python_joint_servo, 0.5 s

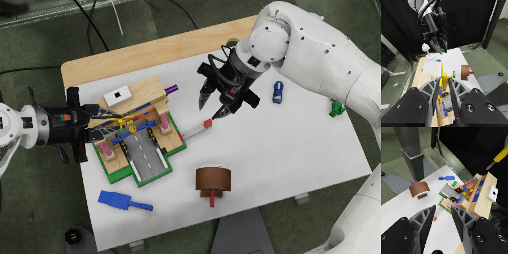R joints 4 -35 -19 -84 27 -32 68, 411 -172 320, -19 51 -84, 66 70 27, 32. L joints 39 -38 -37 -101 -28 16 -62, 407 34 388, 2 -81 -58, -97 12 -20, 15. Camera 83 -37 1230, 31 -8 -95, -26 -96 0
right.servo_j([0.076, -0.609, -0.334, -1.458, 0.467, -0.560, 1.189])
right.gripper.move(0.032)
left.servo_j([0.689, -0.662, -0.653, -1.763, -0.495, 0.287, -1.081])
left.gripper.move(0.015)

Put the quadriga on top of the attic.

right.servo_j([0.082, -0.472, -0.363, -1.579, 0.190, -0.567, 1.080])
right.gripper.move(0.039)
left.servo_j([0.704, -0.584, -0.699, -1.676, -0.586, 0.300, -1.107])
left.gripper.move(0.000)
